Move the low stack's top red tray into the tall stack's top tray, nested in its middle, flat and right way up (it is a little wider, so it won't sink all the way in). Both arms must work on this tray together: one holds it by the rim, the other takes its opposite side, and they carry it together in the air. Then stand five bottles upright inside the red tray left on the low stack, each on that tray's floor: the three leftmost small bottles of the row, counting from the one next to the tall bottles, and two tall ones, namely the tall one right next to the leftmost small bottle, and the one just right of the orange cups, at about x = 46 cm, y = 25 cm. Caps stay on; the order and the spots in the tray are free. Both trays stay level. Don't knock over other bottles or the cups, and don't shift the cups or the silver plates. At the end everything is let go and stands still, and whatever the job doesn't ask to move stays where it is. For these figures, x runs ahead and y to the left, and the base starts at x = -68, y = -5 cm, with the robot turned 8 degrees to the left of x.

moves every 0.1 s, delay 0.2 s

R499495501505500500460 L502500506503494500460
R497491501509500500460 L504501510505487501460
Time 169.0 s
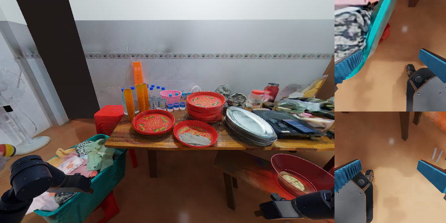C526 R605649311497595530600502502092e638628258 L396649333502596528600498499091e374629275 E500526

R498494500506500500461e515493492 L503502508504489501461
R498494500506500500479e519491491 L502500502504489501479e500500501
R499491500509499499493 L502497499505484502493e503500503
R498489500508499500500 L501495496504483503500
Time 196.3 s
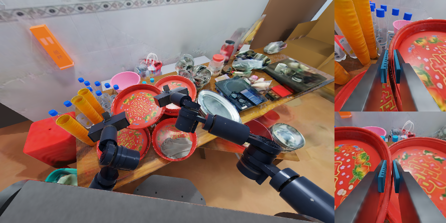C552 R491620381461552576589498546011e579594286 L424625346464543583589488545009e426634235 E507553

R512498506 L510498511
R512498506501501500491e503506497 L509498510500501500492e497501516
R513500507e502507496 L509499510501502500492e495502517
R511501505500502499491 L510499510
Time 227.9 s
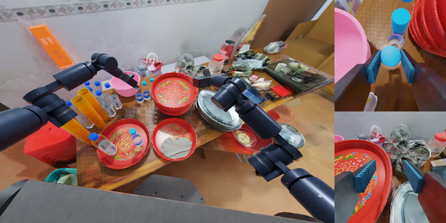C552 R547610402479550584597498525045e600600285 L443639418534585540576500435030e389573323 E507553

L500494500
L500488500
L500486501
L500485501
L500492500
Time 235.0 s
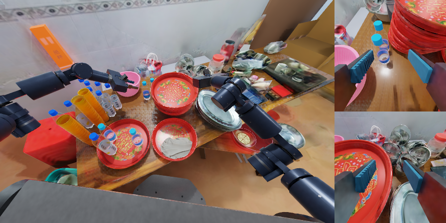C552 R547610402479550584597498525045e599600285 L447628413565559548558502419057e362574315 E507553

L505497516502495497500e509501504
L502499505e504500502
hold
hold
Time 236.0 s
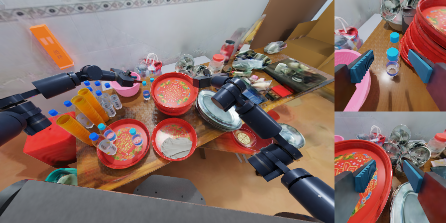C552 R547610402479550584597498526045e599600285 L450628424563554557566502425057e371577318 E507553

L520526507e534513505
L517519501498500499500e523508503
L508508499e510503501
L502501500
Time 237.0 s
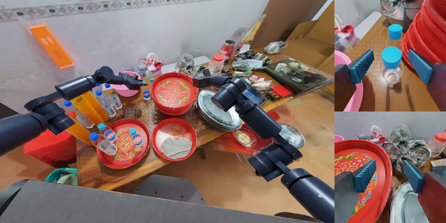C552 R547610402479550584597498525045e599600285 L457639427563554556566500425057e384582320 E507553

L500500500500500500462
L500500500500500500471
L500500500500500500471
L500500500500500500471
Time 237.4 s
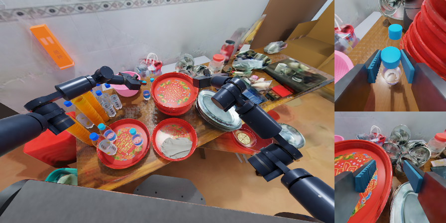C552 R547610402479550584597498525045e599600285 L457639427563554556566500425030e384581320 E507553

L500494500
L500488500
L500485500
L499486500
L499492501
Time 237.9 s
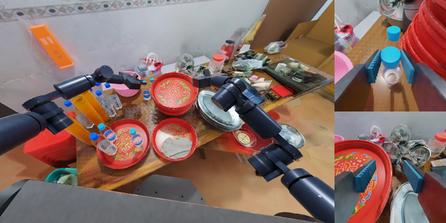C552 R547610402479550584597498525045e599600285 L457636427563555555566499425030e383580321 E507553

L500498501e501504499
Le501506498
hold
hold
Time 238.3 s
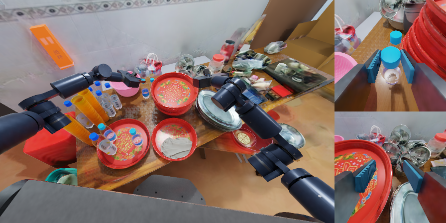C552 R547610402479550584597498525045e599600285 L456634427562555556566501425030e381580320 E507553

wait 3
L500498496500502500490e496500499
L500494484500507502490e488497498
L500490467499514503490e477492496
L498485449499521504490e470488494
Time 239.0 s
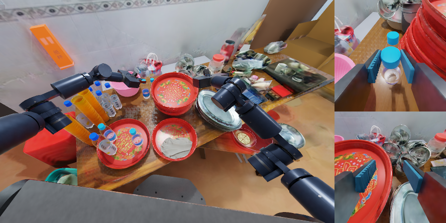C552 R548610402479550584597498525045e600600285 L457633424565556552562501422030e378579320 E507553

L499480431499527504490e464485491
L495477415499532503490e461482488
L491474402499535502490e461481485
L488472395500535501490e463481482
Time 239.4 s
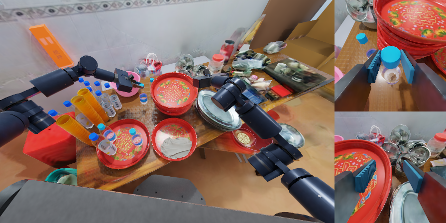C552 R547610402479550584597498525045e599600285 L457624394577560522525503403030e365574316 E507553

L483472397501534499490e466481481
L480475409500530498490e473483484
L481480429500523498490e480486487
L488488458500513499490e489492492
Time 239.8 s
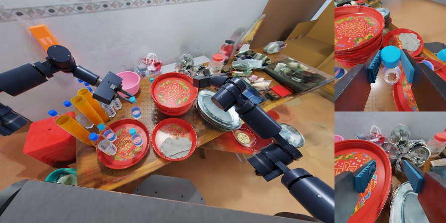C552 R547610402479550584597498526045e599600285 L451612350579559481475504403030e351566309 E507553

L495496486499504500490e496497497
L499499498
hold
hold
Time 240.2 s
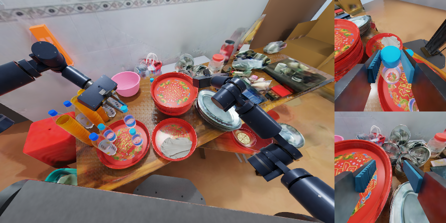C552 R547610402479550584597498526045e599600285 L448609339577558472463503407030e347565306 E507553

hold
L501521502e503511501
L501562502e506529500
L500571498e506532499
L499535496e503516498
L499506498
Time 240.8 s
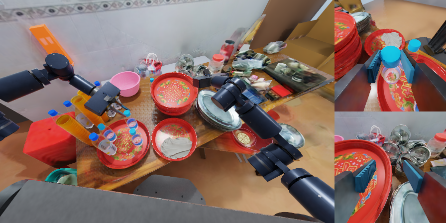C552 R547610402479550584597498526045e599600285 L447629340577558472464503407030e348570306 E507553

hold
hold
hold
L501500500500500500527
L500500500500500500527
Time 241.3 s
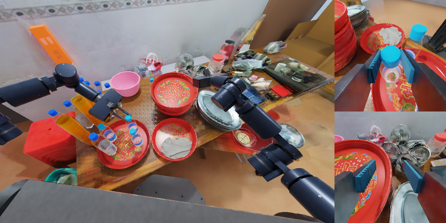C552 R547610402479550584597498526045e599600285 L447630340577558472463504407030e349573306 E507553

L500500500500500500519
hold
hold
hold
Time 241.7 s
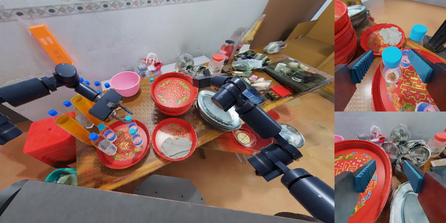C552 R547610402479550584597498526045e599600285 L447630340577558472464504407057e349573306 E507553

L499494501
L498488501
L498486501
L498486501e500507497
L499487501e500509497
L499494500
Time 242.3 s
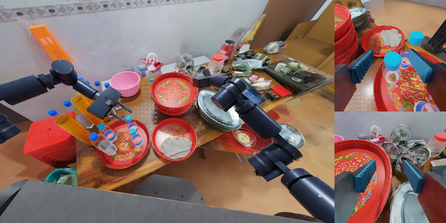C552 R547610402479550584597498526045e599600285 L447624341577557473464504407057e348572306 E507553

hold
hold
hold
hold
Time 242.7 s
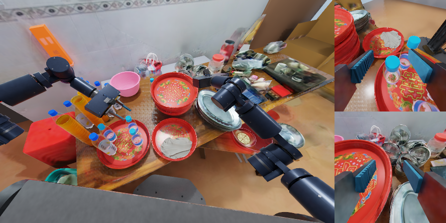C552 R547610402479550584597498526045e599600285 L447623340577557472464504407057e348573305 E507553

L498501502500500501500e501500501
L492501508500498505500e502498502
L483502516500495510500e502495503
L475501524499493514500e503493504
L468500531499489517500e505491506
L461497536500485519500e504490505
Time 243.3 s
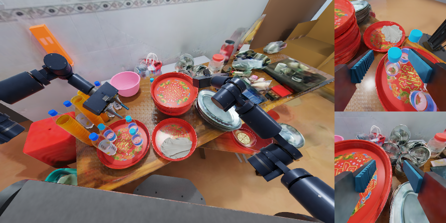C552 R547610402479550584597498526045e599600285 L440623346570567476470497405057e349572306 E507553

L455493539500482520500e504489505
L451488540500479520500e505487506
L448483540500476519500e505487506
L448479537500474518500e506487506
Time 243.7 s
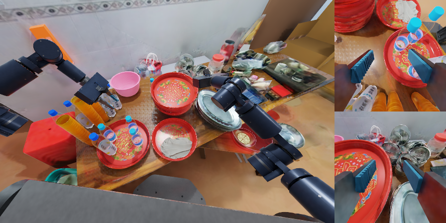C552 R547610402479550584597498526045e599600285 L421621363551586492499491400057e351567309 E507553

L450478532501474516500e505488505
L454477525502476513500e504490503
L461479519501480510500e503491503
L472484513501485506500e503493502
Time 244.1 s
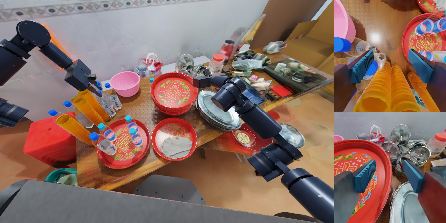C552 R547610402479550584597498526045e599600285 L399612377529595509540496408057e353563311 E507553

L485490507501491503500e501496501
L494496502500497502500e500498500
hold
hold
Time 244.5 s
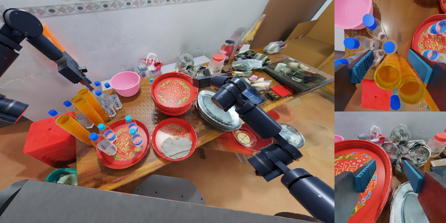C552 R547610402479550584597498526045e599600285 L391607380521597513553500415057e354561311 E507553

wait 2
L502517503e499510499
L506550507e500526497
L507556505e500529496
L504528501e499515497
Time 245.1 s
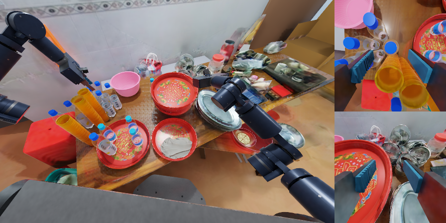C552 R547610402479550584597498526045e599600285 L392616382521597514554500416057e354563311 E507553

L501506499
hold
hold
hold
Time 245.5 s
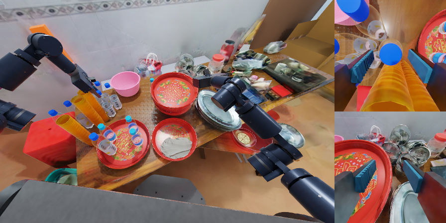C552 R547610402479550584597498526045e599600285 L393624382521597512554499416057e354569311 E507553

hold
L500500500500500500460
L500500500500500500460
L500500500500500500461
L500500500500500500471
L500500500500500500471
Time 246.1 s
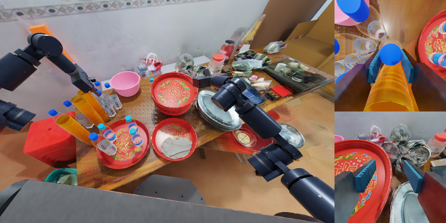C552 R547610402479550584597498526045e599600285 L393624382521597513554499416030e354569311 E507553

L500499500500500500471
L500494500
L499488500
L500485501
L500486501
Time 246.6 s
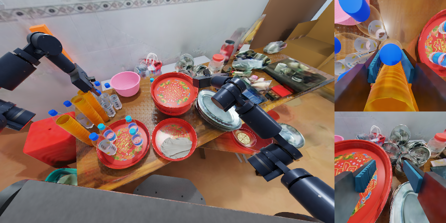C552 R547610402479550584597498526045e599600285 L392622382520597513554500416030e355567311 E507553

L500486500
L500485500e504500502
L500485500e505501503
L501486500
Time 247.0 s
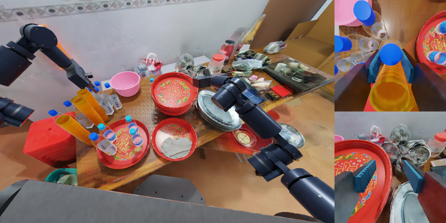C552 R547610402479550584597498526045e599600285 L392616382520597512554499416030e355565312 E507553

L501492500
L500498501
hold
hold
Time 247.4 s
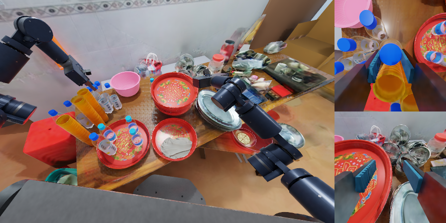C552 R547610402479550584597498526045e599600285 L393613382520597512554499416030e357564313 E507553

hold
hold
L505497498e499500499
L517490492501502499490e500500500
L529483484501506498490e501499501
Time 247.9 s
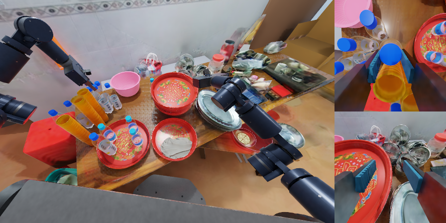C552 R547610402479550584597498526045e599600285 L393612382520597513554500416030e357564313 E507553

L539478476501508498490e502498502
L544475467501509499490e503497502
L543476458502511500490e503497502
L538479453502512501490e503497502
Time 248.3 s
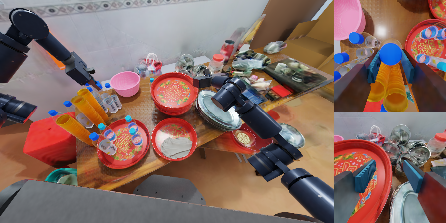C552 R547610402479550584597498526045e599600285 L409603372524596512545500411030e358563314 E507553

L531483451501512502490e504496503
L523486453501511502490e504496503
L515490459501509503490e503497502
L509494468501507503490e503497502
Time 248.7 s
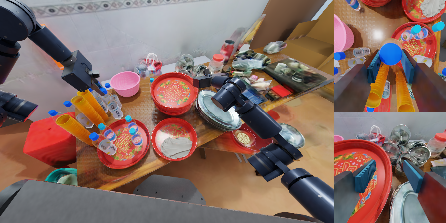C552 R547610402479550584597498526045e599600285 L423595351524597510529503404030e359562315 E507553

L504497481501504502490e501499501
L501499494e500500500
hold
hold
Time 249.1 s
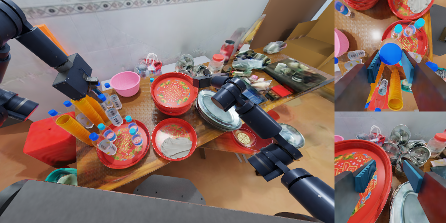C552 R547610402479550584597498526045e599600285 L426594342521597509522505402030e360562315 E507553

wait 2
L500514501e497510498
L500543503e492529492
L501563500e488542486
L500553496e490534487
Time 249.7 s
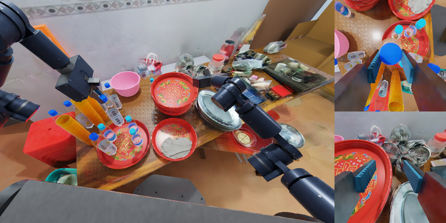C552 R547610402479550584597498525045e599600285 L427601343522597510522505403030e359566314 E507553

L499524496e495515493
L499504499
hold
hold
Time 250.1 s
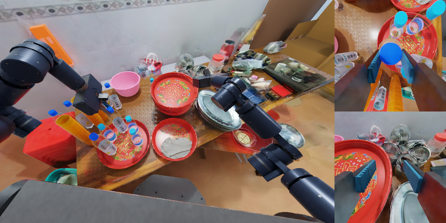C552 R547610402479550584597498526045e599600285 L426615341522597509522504402030e356575311 E507553

hold
L500500500500500500527
L500500500500500500527
L500500500500500500518
hold
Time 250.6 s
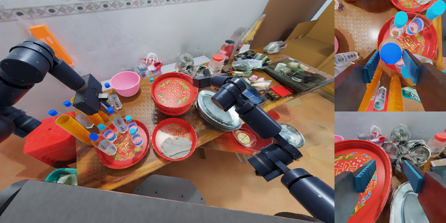C552 R547610402479550584597498526045e599600285 L426615341522597509522504403057e356575311 E507553

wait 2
L500494500
L500488500
L500485500
L500485500
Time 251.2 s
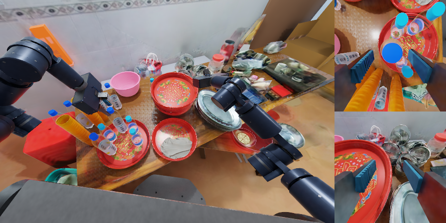C552 R547610402479550584597498526045e599600285 L426612342522597510521506402056e357574311 E507553

L499486500
L499486500
L500491500
L500491500e506501503
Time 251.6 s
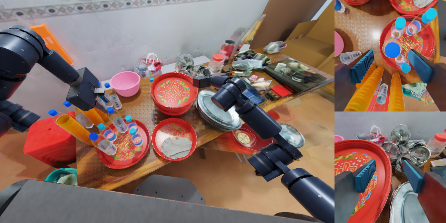C552 R547610402479550584597498526045e599600285 L426606342522597510521506402056e358570313 E507553

L499488499e507501504
L500487499
L500486500
L500486500
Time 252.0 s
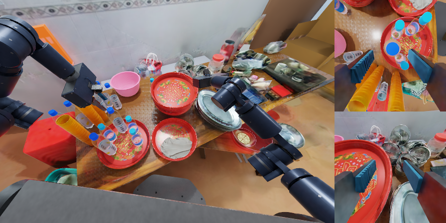C552 R547610402479550584597498526045e599600285 L426601342522597510521506402056e359569314 E507553

L500486500
L500491500
L500497500e504504502
Le504505501
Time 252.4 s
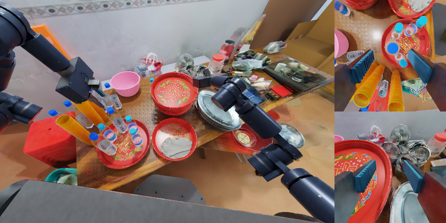C552 R547610402479550584597498526045e599600285 L426596342522597511521506402056e361566315 E507553

hold
hold
hold
hold
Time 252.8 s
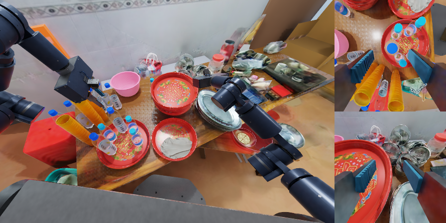C552 R547610402479550584597498526045e599600285 L426596341522597510521505402056e361566315 E507553

hold
hold
hold
hold
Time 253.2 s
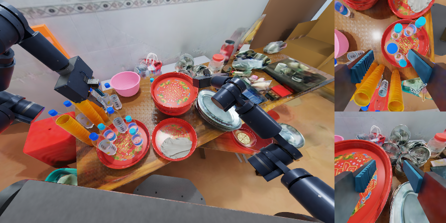C552 R547610402479550584597498526045e599600285 L426596341522597510521505402056e361566315 E507553

hold
hold
hold
hold
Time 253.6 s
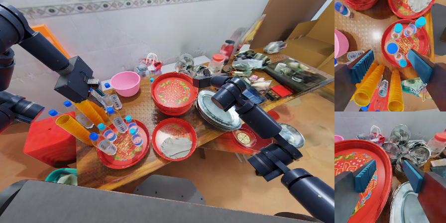C552 R547610402479550584597498526045e599600285 L426596341522597510521505402056e361566315 E507553

hold
hold
hold
hold
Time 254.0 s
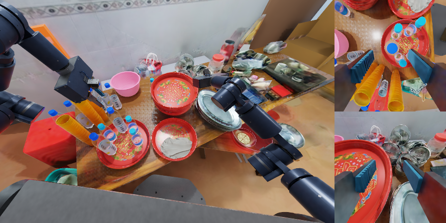C552 R547610402479550584597498526045e599600285 L426596341522597510521505402056e361566315 E507553

done
